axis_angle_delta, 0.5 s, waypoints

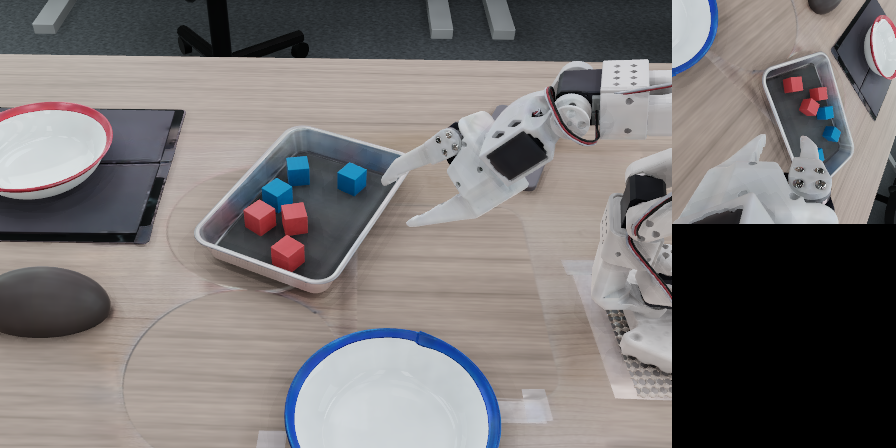R 191 -58 81, 64 -15 -75, 54 -62 58, 27. Camera 233 410 465, 2 -75 -66, -100 -3 0

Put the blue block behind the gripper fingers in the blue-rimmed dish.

position: 1.5 -4.3 -0.5; rotation: 0.50 0.18 -0.84 33.3; gripper: 2.7
